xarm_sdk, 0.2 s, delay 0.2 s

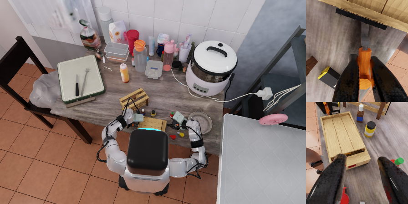R 312 -122 131, 40 71 -58, 88 -48 1, 41. L 321 134 27, 1 -4 -100, -99 -14 -1, 15. Camera -176 -20 1191, 51 1 -86, 6 -100 2
right.set_servo_cartesian([311.6, -121.6, 130.9, 179.0, -54.9, 62.0])
right.set_gripper_position(446)
left.set_servo_cartesian([321.3, 134.0, 27.1, -179.5, -2.4, -81.9])
left.set_gripper_position(162)

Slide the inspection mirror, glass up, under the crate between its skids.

right.set_servo_cartesian([311.7, -121.4, 131.2, 179.0, -54.9, 62.0])
right.set_gripper_position(462)
left.set_servo_cartesian([324.8, 105.9, 26.7, -180.0, -2.9, -88.8])
left.set_gripper_position(0)
